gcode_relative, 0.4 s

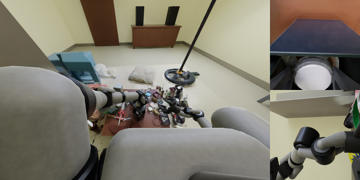R 408 -145 246, 44 88 20, -1 22 -98, 84. L 424 28 72, 1 0 -100, -78 -63 -1, 43. Base. Camera 65 62 737, 70 0 -72, 0 -100 0

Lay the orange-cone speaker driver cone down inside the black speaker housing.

T1 G91 G1 X0.0 Y0.0 Z0.0 A0.0 B0.0 C0.0 S85.2
T2 G91 G1 X0.1 Y0.2 Z-10.8 A0.0 B0.0 C0.1 S0.0
